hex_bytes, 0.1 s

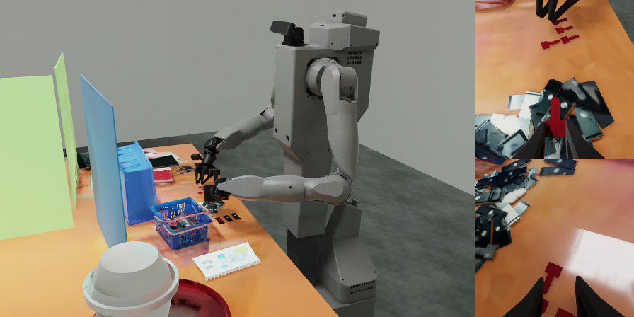R -182 834 1953, -29 62 -73, -82 23 52, 27. L -115 820 1765, -27 53 80, 96 7 27, 18. Camera 883, 0 34 94, 100 0 0

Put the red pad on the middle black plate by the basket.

7F07E781E797823855B127A083476F82F7F37DBDAC
